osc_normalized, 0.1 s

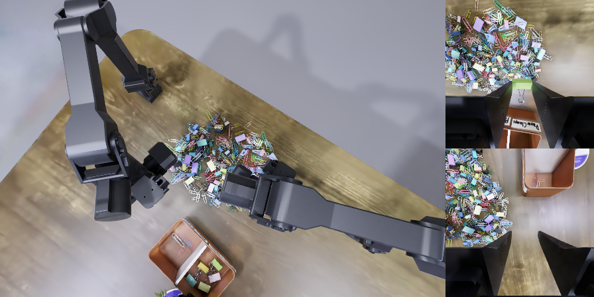R 232 -159 163, 12 21 -97, 98 -18 8, 46. L 95 79 143, -5 -7 -100, 1 100 -7, 29. Camera 152 7 772, -17 -11 -98, -57 82 0

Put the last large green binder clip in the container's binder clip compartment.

[-0.065, -0.073, 0.017, -0.003, -0.016, 0.002, -0.06, 0.181, -0.012, -0.006, -0.032, 0.020, -0.005, 0.46]
